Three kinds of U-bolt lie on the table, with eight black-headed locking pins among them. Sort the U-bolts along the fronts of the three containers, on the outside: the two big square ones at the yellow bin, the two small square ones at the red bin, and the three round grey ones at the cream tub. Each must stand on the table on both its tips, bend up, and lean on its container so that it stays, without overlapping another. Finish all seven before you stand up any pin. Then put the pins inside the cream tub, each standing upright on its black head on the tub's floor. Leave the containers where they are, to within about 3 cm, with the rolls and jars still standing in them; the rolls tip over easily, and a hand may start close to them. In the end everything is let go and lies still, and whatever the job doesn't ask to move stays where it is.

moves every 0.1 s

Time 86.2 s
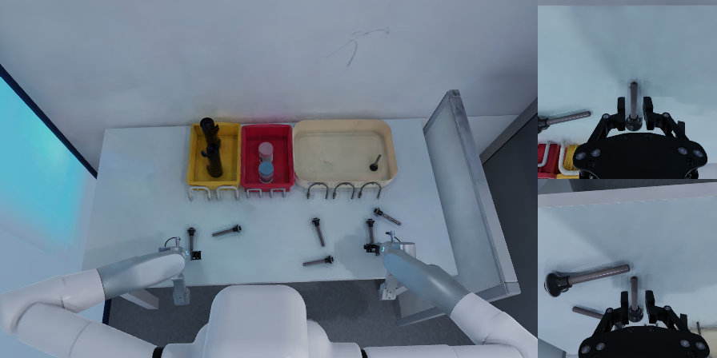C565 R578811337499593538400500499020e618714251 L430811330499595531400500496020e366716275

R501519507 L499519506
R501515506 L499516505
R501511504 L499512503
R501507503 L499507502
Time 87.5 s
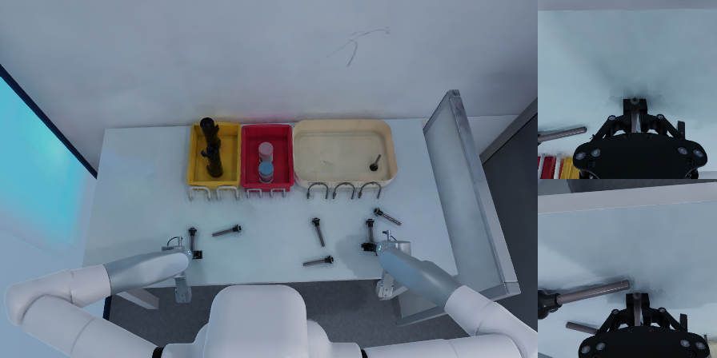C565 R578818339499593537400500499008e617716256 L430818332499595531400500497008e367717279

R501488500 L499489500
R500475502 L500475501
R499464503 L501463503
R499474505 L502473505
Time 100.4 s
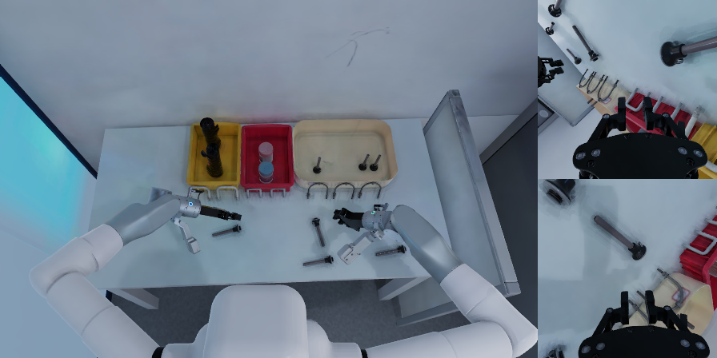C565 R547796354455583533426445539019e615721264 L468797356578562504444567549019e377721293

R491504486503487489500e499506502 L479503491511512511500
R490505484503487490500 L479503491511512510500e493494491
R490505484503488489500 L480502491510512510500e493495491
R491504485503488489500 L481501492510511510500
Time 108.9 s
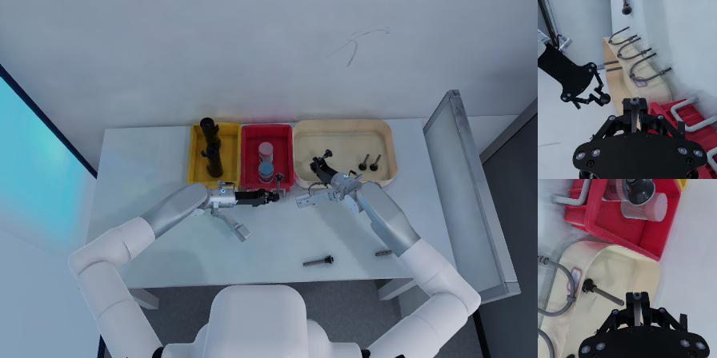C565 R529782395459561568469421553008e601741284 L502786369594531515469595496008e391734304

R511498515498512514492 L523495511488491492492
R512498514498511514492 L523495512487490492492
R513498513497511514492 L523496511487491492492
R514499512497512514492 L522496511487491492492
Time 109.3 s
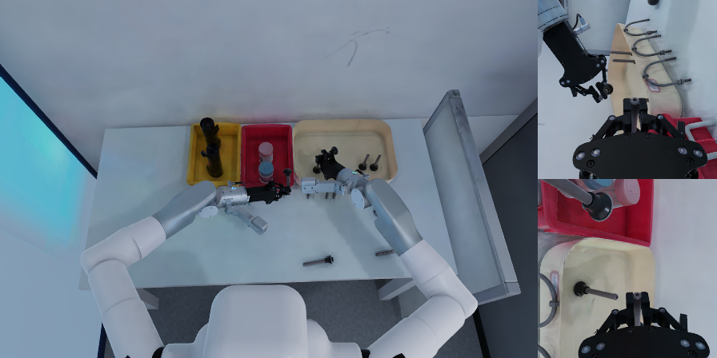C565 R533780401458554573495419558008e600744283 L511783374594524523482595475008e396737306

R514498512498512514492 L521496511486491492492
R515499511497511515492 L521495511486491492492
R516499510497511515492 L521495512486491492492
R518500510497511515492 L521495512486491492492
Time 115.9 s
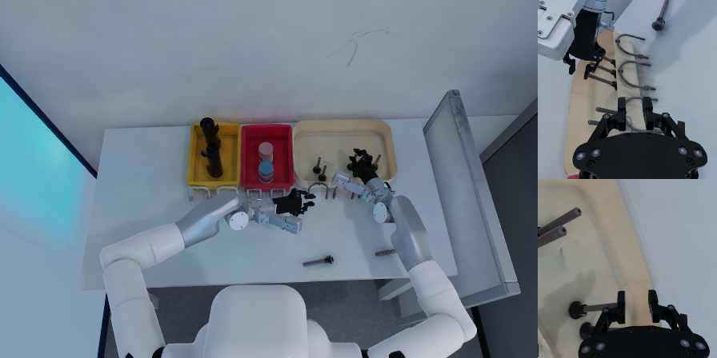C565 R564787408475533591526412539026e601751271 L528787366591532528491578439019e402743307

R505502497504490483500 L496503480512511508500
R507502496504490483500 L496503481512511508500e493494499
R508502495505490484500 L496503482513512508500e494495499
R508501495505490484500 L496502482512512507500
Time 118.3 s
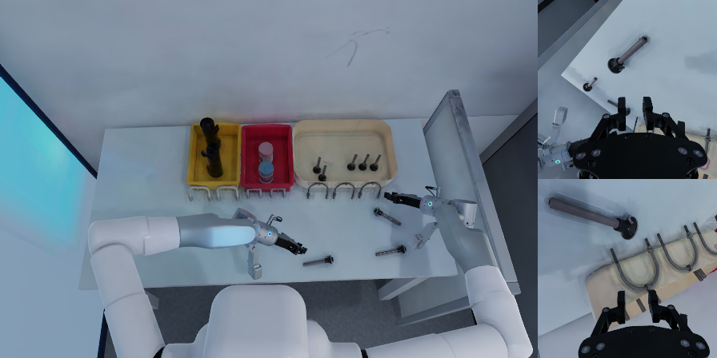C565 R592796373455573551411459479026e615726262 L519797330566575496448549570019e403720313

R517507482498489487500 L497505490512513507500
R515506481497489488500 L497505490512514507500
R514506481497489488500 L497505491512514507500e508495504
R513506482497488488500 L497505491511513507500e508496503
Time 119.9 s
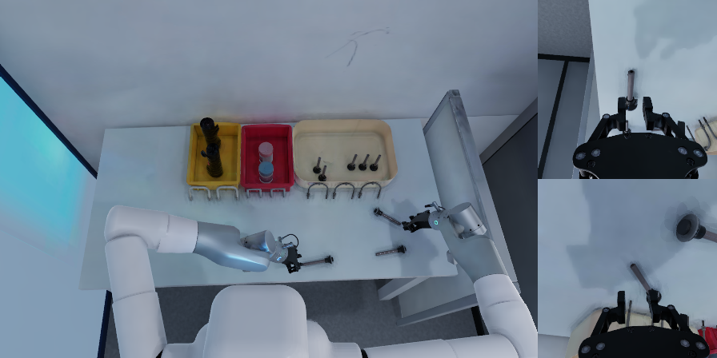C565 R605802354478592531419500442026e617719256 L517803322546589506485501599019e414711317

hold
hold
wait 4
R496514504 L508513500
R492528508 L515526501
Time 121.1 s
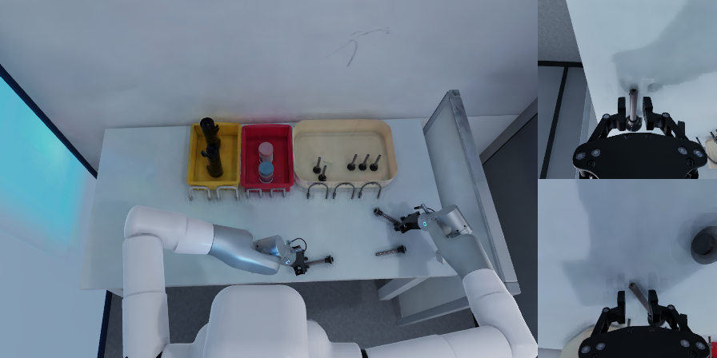C565 R602814357478592531419500441026e616724261 L523815323545589507487499599019e423717319

R498512503 L505512500
R499507502 L503507501
R499505501 L502505500
R500503501500501500495e500496505 L501503501e498508499
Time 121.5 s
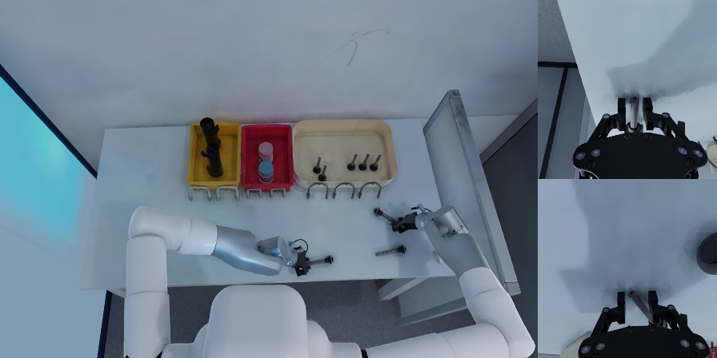C565 R601817358478592531419500442026e615725263 L524817323544589507487499599019e424719319

R500502501499501500495e500495504 L501502500e497508499
R501501500499500499493 L501502500499499499494
R501501500500500500495 L500502500499499499494
R501501500500500500493 L500502500499499500494
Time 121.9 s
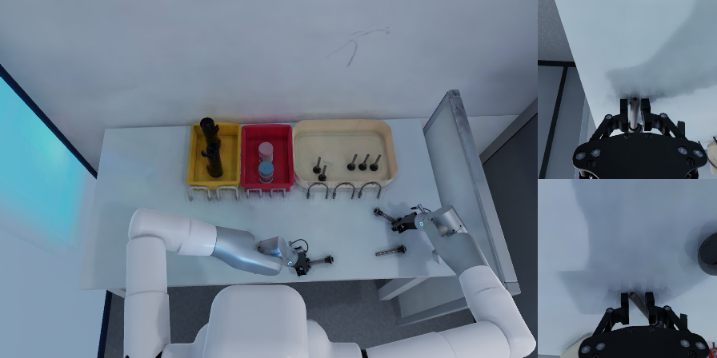C565 R601817358478593531418500442018e615724264 L524817323545589507487499599014e424721319

R501501500500500500495
R501501501500500500493
R500501501500500500495
R500501500500500500486 L500501499500500500488
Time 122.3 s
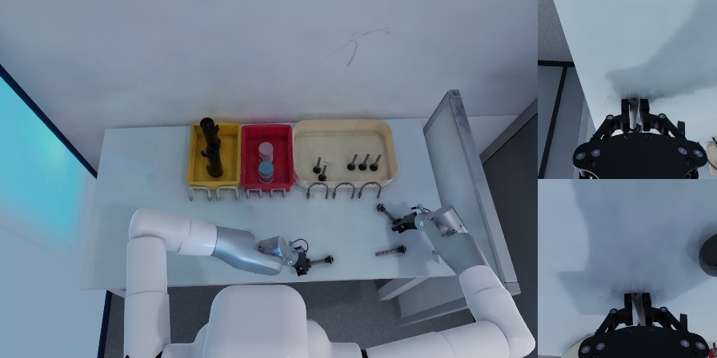C565 R601818358478593531418500442010e615724264 L525818323545589507487499599010e424721319

R500501500500500500488 L500501499500500500488
R500501500500500500492 L500501500500500500492
R500500500500500500492 L500501500500500500492
R500500500500500500492 L500501500500500500493
R500495500 L500495500
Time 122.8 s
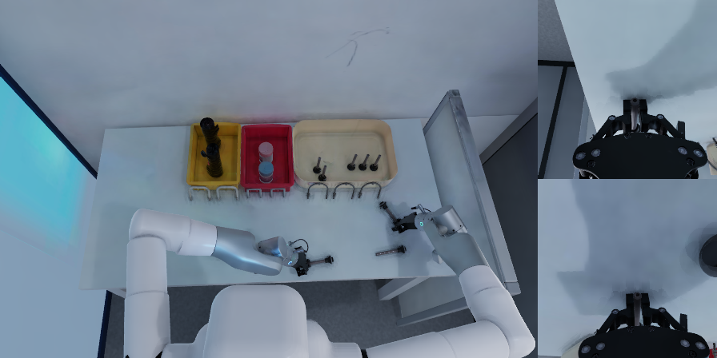C565 R601818358478593530418500442008e615724264 L525818323545589506487500599008e423721319

R500489500 L500489500
R500474501 L500474501
R499463503 L502462504
R499473505 L503472505e493492499
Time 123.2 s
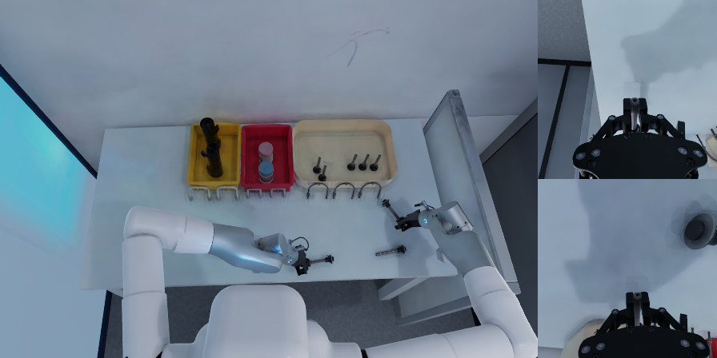C565 R602809357478593530418499442008e616721262 L524809322544590505487501599008e422717319

R499488504 L503488504e496500499
R499497501 L502497502
R500497501 L502497502
R500498501 L502497502
R500498501 L502497502
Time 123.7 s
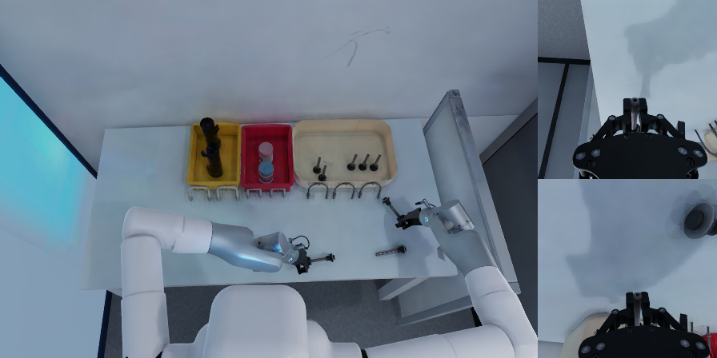C565 R601808358478593530418499442008e616721262 L524808323544589506487500599008e421717319

L501498502
L501498501
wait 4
R499491507501504503492 L500491502495495497493
R499482513502509507492 L501483504490491493493
R499479520504512509492 L502481508488488492493
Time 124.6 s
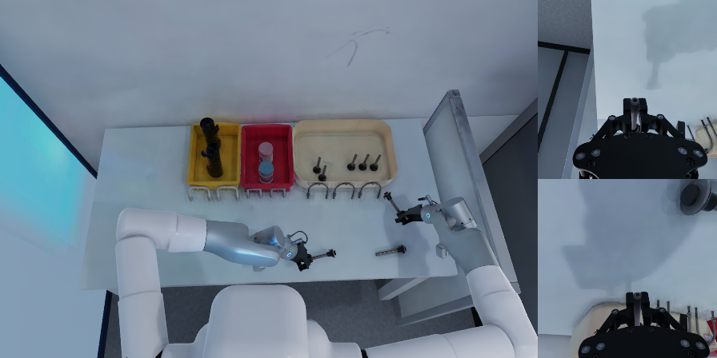C565 R601804360475591533415496447008e616720262 L525804324549587503481507598008e418717318

R499482523505512509492 L502483509488487492493
R497485525506512509492 L502485511488487492493
R496487525506512509492 L502487512487487492493
R494490526505511510492 L502488513487487493492
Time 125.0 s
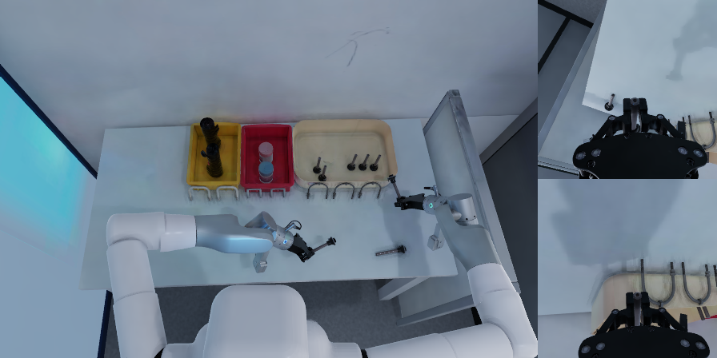C565 R599796372470583547408487464008e615722263 L526797328559581497464530588008e411720317

R493492528505511510492 L502489514487487493492
R492494530506512510492 L502490515487486492492
R491494529506512510492 L502491516487486492492
R490496528505512511492 L501492516487487493492
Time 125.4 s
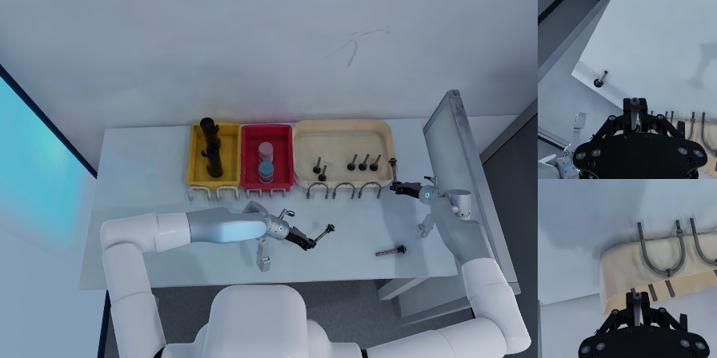C565 R596792384467574559406475478008e614725267 L527792333568573494453550572008e407724315

R490497529505512512492 L502492517488487493492
R490499528505512512492 L502493518488487493492
R490499526505512512492 L501494517487487492492
R489500524504513513492 L501494519487487492492
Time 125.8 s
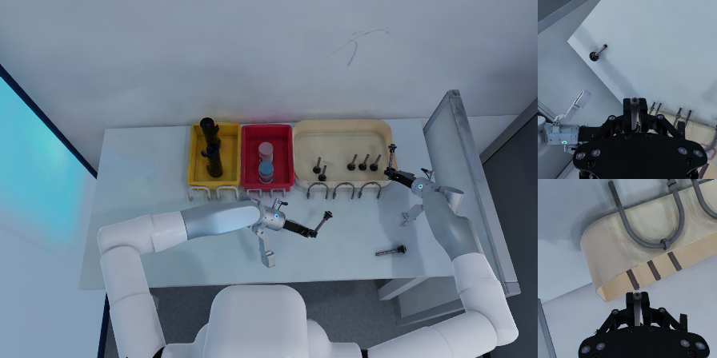C565 R592790396467563571409460493008e611730271 L528788340576564495447567553008e405728314

R488500524503513514492 L501495518487487493492
R488500522503513514492 L502494519487487493492
R489500521502513514492 L501495519488487493492
R489500519501513515492 L500495520488487492492
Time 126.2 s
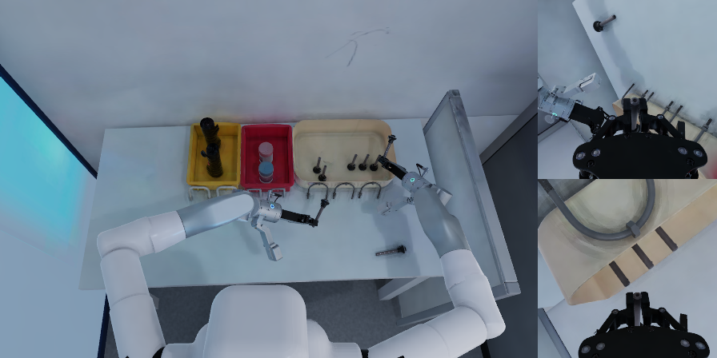C565 R587789405469553579419442507008e608735274 L529785348583555499447580529008e404731312

R489499518501513515492 L500496519487488492492
R490499516501512515492 L501496519487488492492
R490500515500512515492 L501496520487487493492
R492500513499512515492 L501496519487487493492
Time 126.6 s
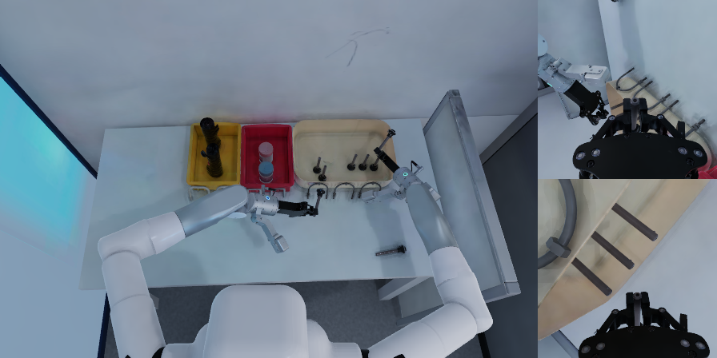C565 R583787412474546585436426520008e605740277 L529783356589546505454589504008e404735311

R491499511499512515492 L501496519488488493492
R492500510498512516492 L501496519487488492492
R490499508497510516492 L501496520487488492492e502516495
R492499507497510516492 L501497519487488493492
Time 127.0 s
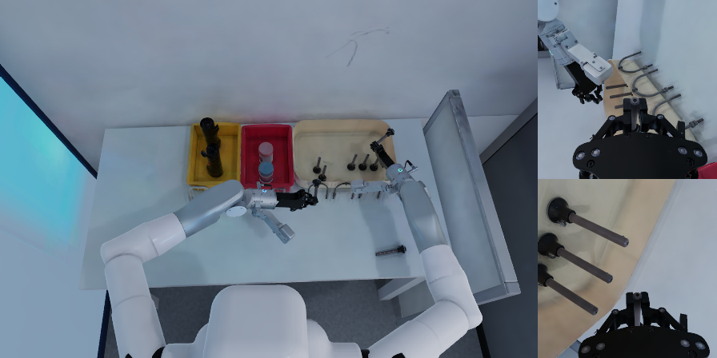C565 R581786416478543588458415531008e602744279 L530780364591538514465591481008e404740310

R494498506497510517492 L501497519487488492492
R494498504496509517492 L501497519488488492492
R495498503496509516492 L501497520487488492492
R497497502496509517492 L501496519487488492492
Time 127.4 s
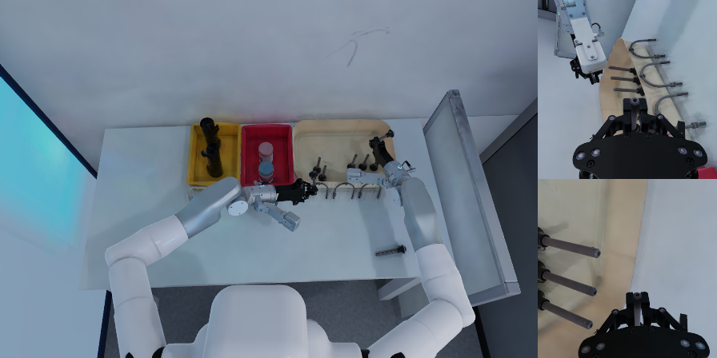C565 R579784418480542588485409540008e600747280 L530778372592531523480589459008e406744309

R497498500495509517492 L501497520487488492492
R500497499495508517492 L501498519487489492492
R499496498495507517492 L501498519487489493492
R502496496495507517492 L500498519487489493492
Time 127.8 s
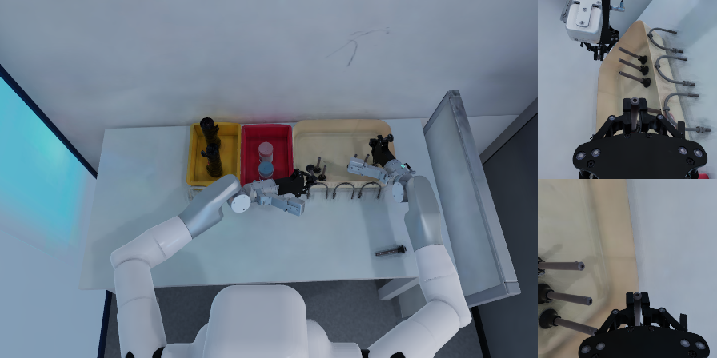C565 R579783417479543588512412546008e599749279 L530777381590527533498581441008e408747308

R502495495495507518492e497508496 L500497519487489492492
R504496493494506518492e498508495 L500499519487488492492
R505496492494505518492 L500499519487488492492
R507495491494505518492 L501499518487489492492
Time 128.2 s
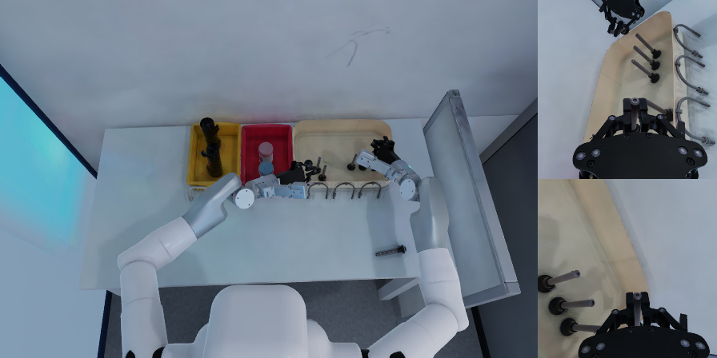C565 R581780415475544586538423551008e598751278 L530776389587525544517567428008e412751308

R508496490494505518492 L500499519487489492492
R508496489494505518492 L500500518487489492492
R508497488494504518492 L499501518487489492492
R507498487495504518492 L499502517487489492492
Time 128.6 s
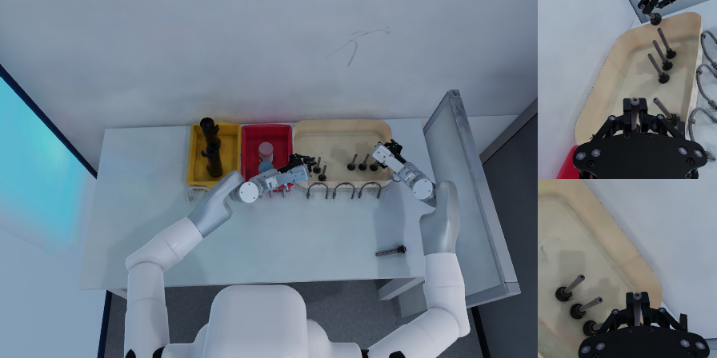C565 R583778410468543584560440554008e599752275 L529775396581525553536550421008e416753307

R508499486495504518492 L499503516487489493492
R506502485494503518492 L500504515487489493492
R505502486495503518492 L500504515487489492492
R503506489495504519492 L500507513486489492492
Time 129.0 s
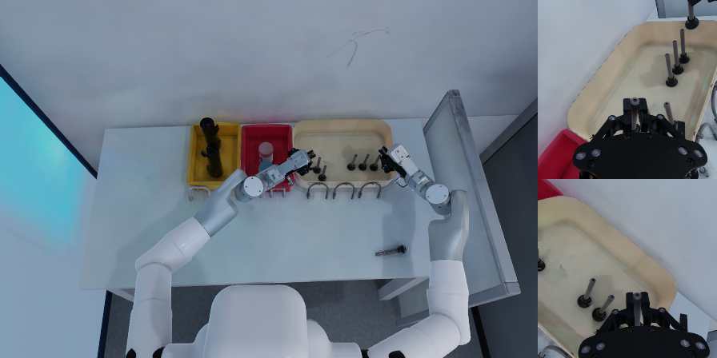C565 R585776405460539583575462554008e600754271 L529777403575528560553530421008e422756307

R501509490495504519492 L499509512486489493492
R497512492495504519492 L500511511487489493492
R496515494496504519492 L500513510487489493492
R495519496496504519492 L500518506487490493492
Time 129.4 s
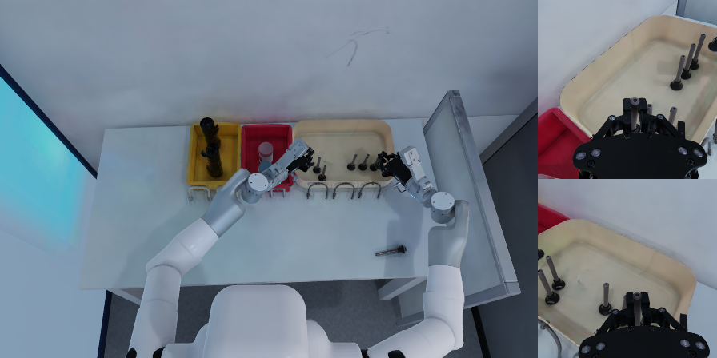C565 R583780403455532584585487551008e597758269 L528781408568533566567510426008e428759306

R496522497496504520492 L499520505487491493492
R498527498497503512492 L500526502492495496492
R500532499499501503492 L501528501498498499492
R500528499 L500528499
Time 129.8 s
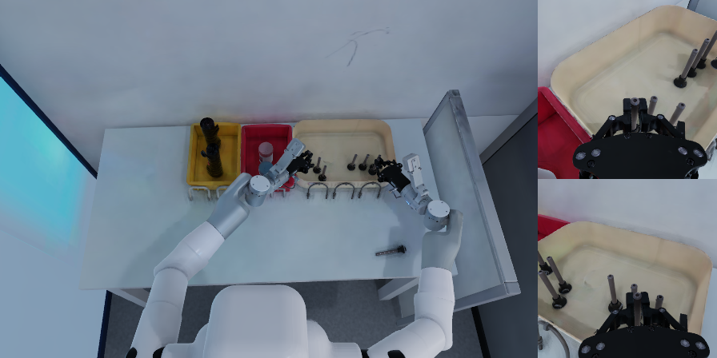C565 R583789402454527584587499549008e593762270 L528790409565535567572500431008e432761304

R499524499 L501524498
R499515500 L501517498
R499512500 L501512498
R499507500 L501508498
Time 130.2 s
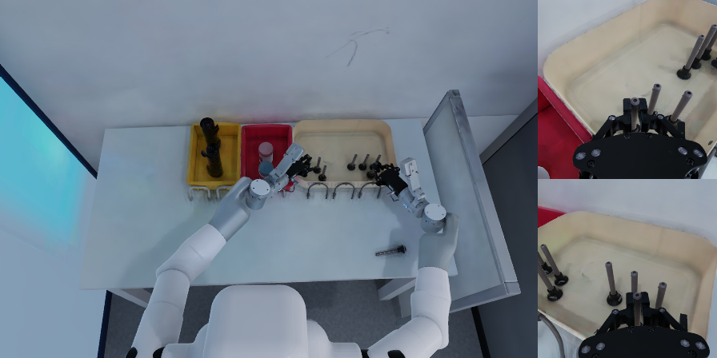C565 R583795402454527584587499548008e592763271 L528795409565535567572500431008e433762304

R499506499 L502506498e498496503
R499503499499500501514 L502504498500500500514e498496503
R499503500499500501512 L500502500500500501512
R499502500500500500510 L499501501500500500510
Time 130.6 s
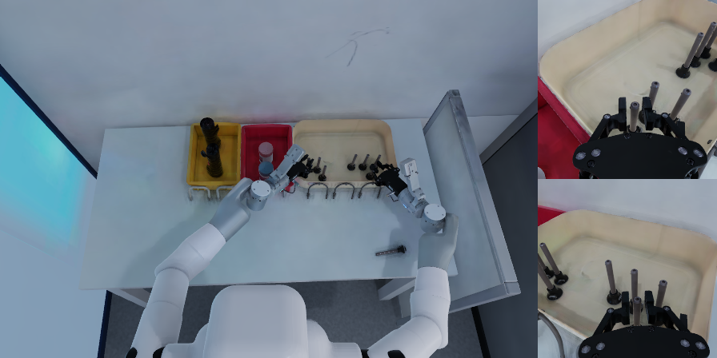C565 R583795402454527584587499548018e591763271 L528796408565535567572500431018e432761304

R499502500
R499503499
R499502499
hold
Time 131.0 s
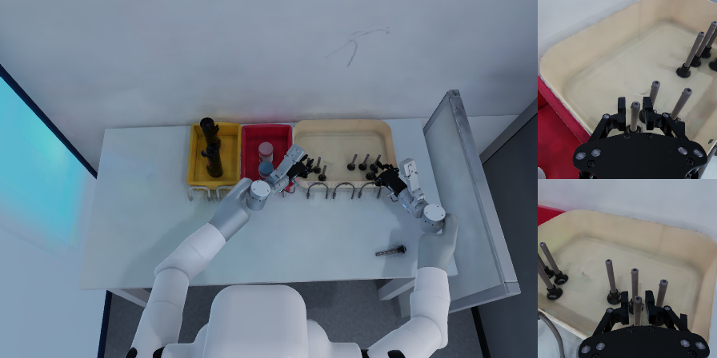C565 R583796402454527584587499548019e592763271 L528796409565535567572500431019e432761304

R502499496 L497498496
R504497491 L494496493
R508489487 L491490489
R510483486 L490483488
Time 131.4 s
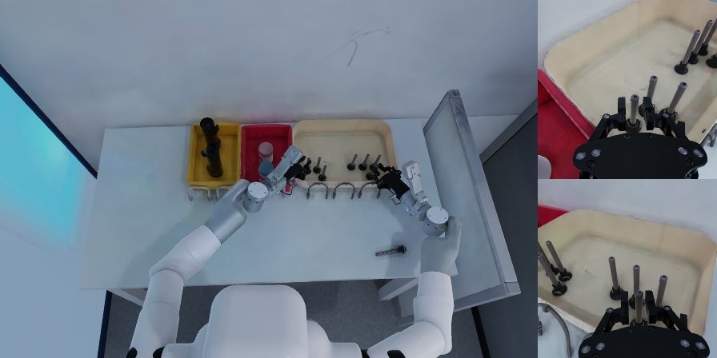C565 R584793399453528584587500549019e594763267 L525794406565536567572500431019e427762303

R509471487 L491470489
R508463489 L492461491
R505474494 L496472495
R502491498 L499487499
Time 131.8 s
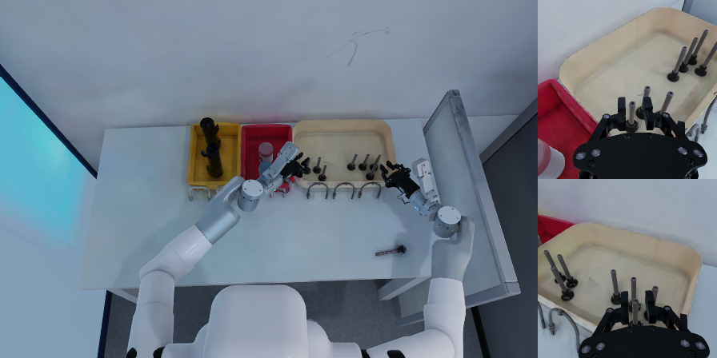C565 R587783395454528584587499548019e598760262 L523783403565535567572500430019e422762303

hold
hold
hold
R495498505494499495500
R491498511488498489500
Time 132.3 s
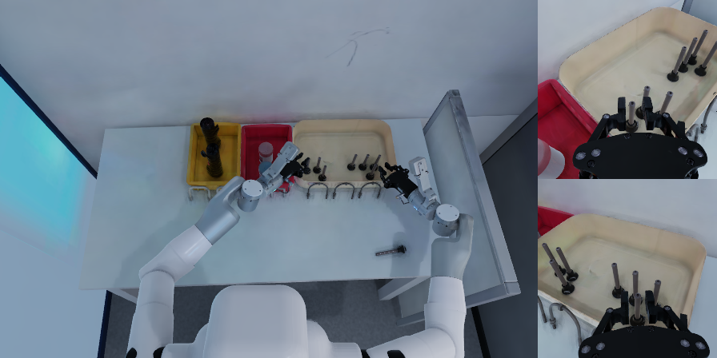C565 R585785396455536581587499549019e598759264 L523783403565535567572500430019e422762303

R486489517488497486500
R483488518489497485500
R480489517490496485500
R479490515490496485500
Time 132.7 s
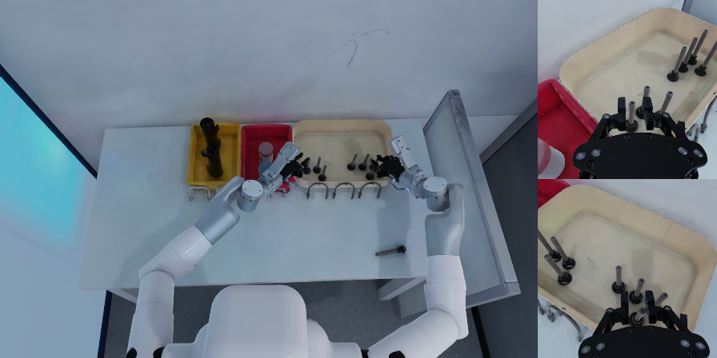C565 R579784401462559571584490554019e599752276 L523783403565535567572500430019e422762303

R480492512490496484500
R480493510491496484500
R482494506491495484500
R483496503491494484500
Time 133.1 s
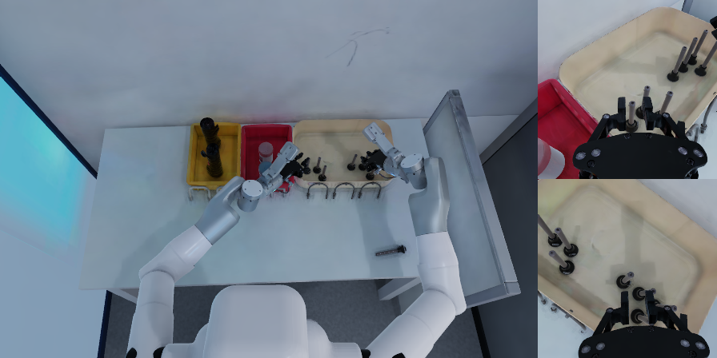C565 R572783404473577558577480561019e596744287 L523783403565535567572500430019e422762303

R487497499492494483500
R489499495492493483500
R491502490492492484500
R494503488493492484500
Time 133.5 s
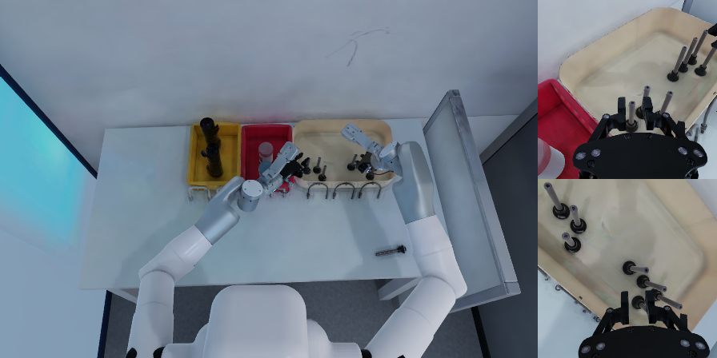C565 R568785400488588546565472571019e594737294 L523783403565535567572500430019e422762303

R498506483494492484500
R498507479494490484500
R503510474494490484500
R505511472494489484500
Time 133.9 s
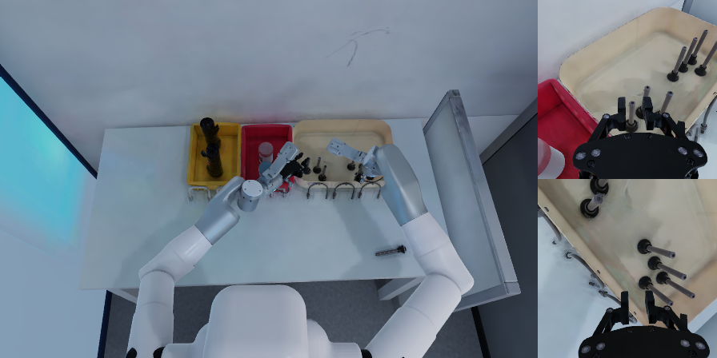C565 R568789391503593537547467582019e596732295 L523783403565535567572500430019e422762303

R507513469495489485500e513484492
R507513468496489486500e514484490
R507508477497493490500
R506508476498493491500
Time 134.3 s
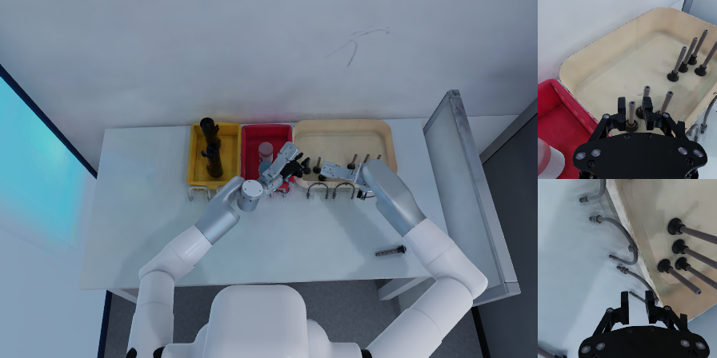C565 R570794380514594533530465589019e601727291 L523783403565535567572500430019e422762303

R509510472498491490500
R508512471497491491500
R508511470497491492500e512488487
R508511467497490492500e513487485
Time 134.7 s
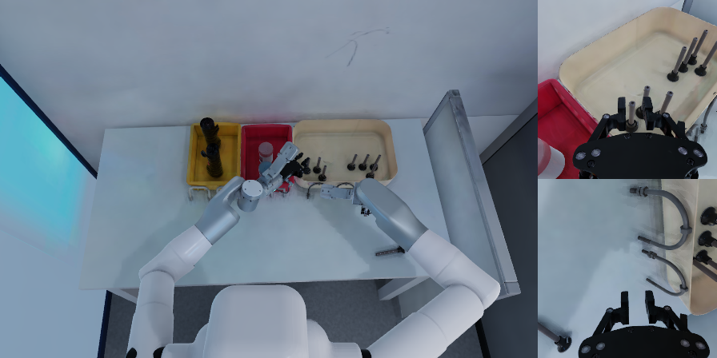C565 R573798368521593531514465593019e605725286 L523783403565535567572500430019e422762303

R509509469498491492500
R508509469498491493500
R508509467497491494500
R508509468496492496500
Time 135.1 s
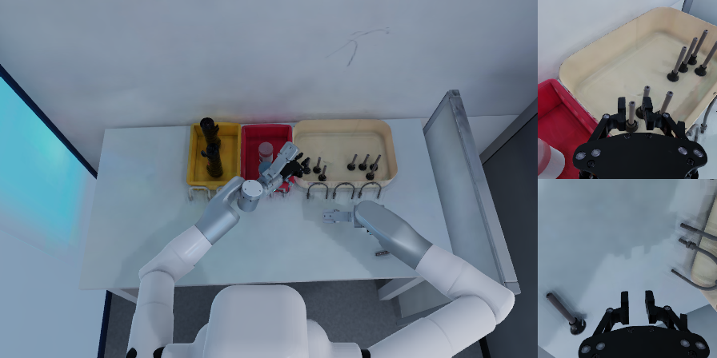C565 R576802355526591531499468595019e610722279 L523783403565535567572500430019e422762303

R508508467494493497500
R509507465493493496500e509488484
R507505471494494497500e507488488
R506500477494495497500
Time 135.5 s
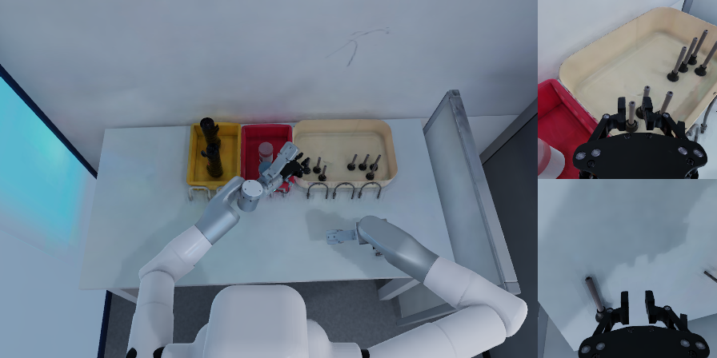C565 R578805342527593525489477597019e612719273 L523783403565535567572500430019e422762303

R505498480493496497500
R504499483493497497500
R503499487495498497500
R502499493497498498500
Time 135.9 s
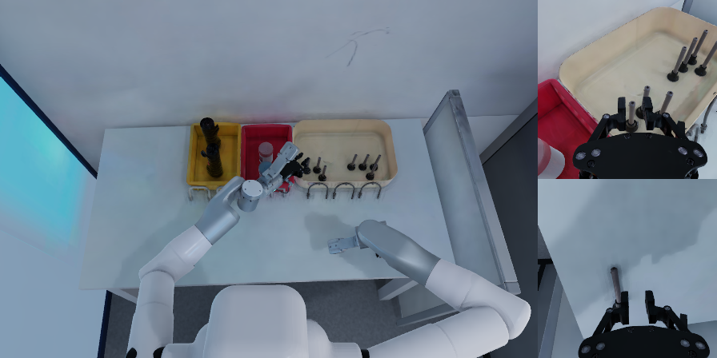C565 R580805336530594518485486598019e613717273 L523783403565535567572500430019e422762303

R501498494496499498500e498489506
R502497493495499497500e496486510
R503494496496499496500
R503495496496500496500
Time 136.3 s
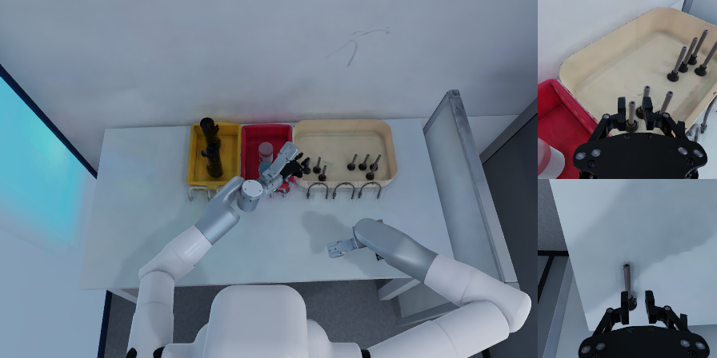C565 R580804332534594511483494598019e612713276 L523783403565535567572500430019e422762303

R502496496495500496500
R502497495495499496500e494486512
R502497498498499498500e495484509
R503496502
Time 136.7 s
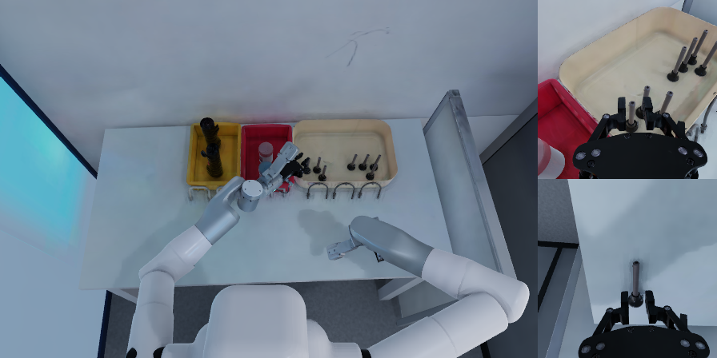C565 R580803330537593507482500598019e610710279 L523783403565535567572500430019e422762303

R501497502
hold
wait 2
R500515501500501500500
R500530501500503500500
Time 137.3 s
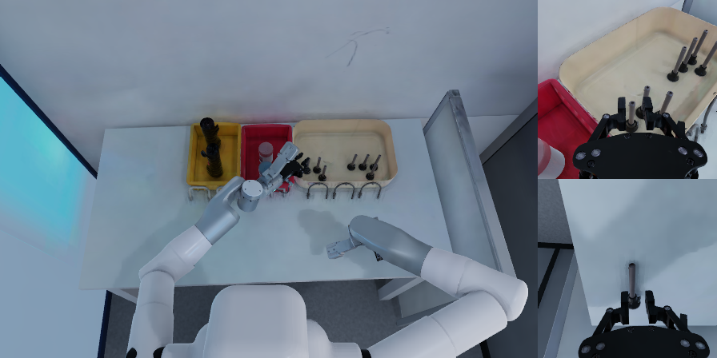C565 R580804331537593508482499598019e610710280 L523783403565535567572500430019e422762303

R502527498
R505520498e495500509
R507517501e496497507
R509513502
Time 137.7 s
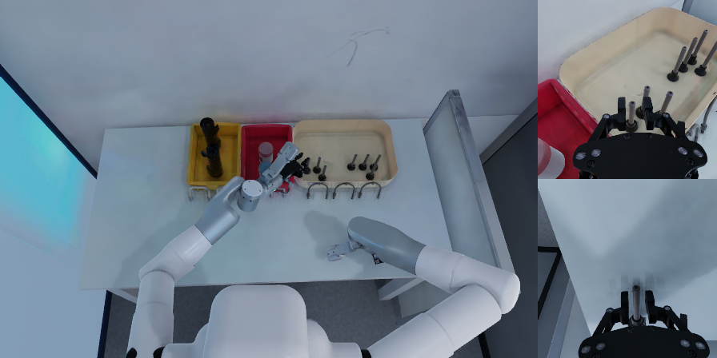C565 R582815331537593506485499599019e608712284 L523783403565535567572500430019e422762303

R506510501
R503508499
R502505499
R502504500499500500493
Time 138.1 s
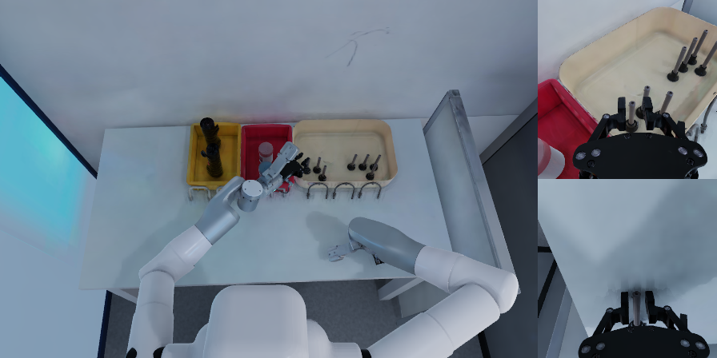C565 R583817331537593506485500599018e607712284 L523783403565535567572500430019e422762303

R502503500499500500493
R502502500500500500482e498496503
R501501500500500500486e498496503
R501500501500500499492
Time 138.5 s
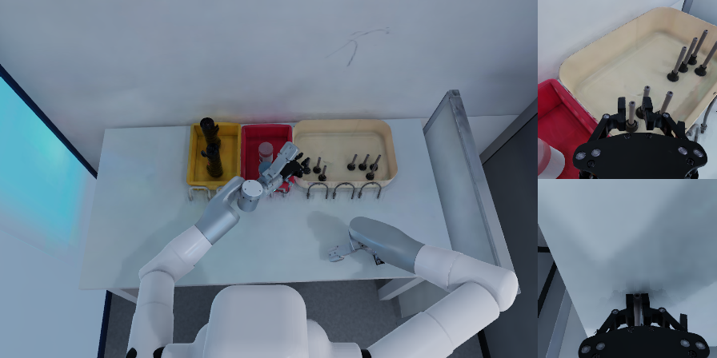C565 R583818331537593506484500599008e607712285 L523783403565535567572500430019e422762303

R501500500500500500492
R501500500500500500492
R501494500
R500488501
